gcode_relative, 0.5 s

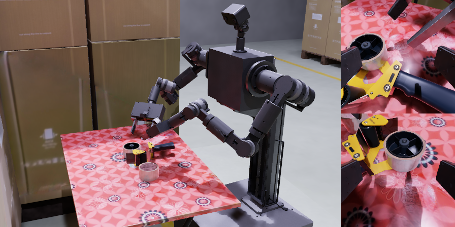R 530 -147 95, 56 51 -65, 66 -75 -2, 86. L 512 -54 118, 24 -78 -58, -95 -32 4, 86. Base. Camera 1193 1518 847, -42 -84 -34, -90 44 0

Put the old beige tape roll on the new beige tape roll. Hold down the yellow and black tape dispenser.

M100 (base) 25.1 0.5 0.6
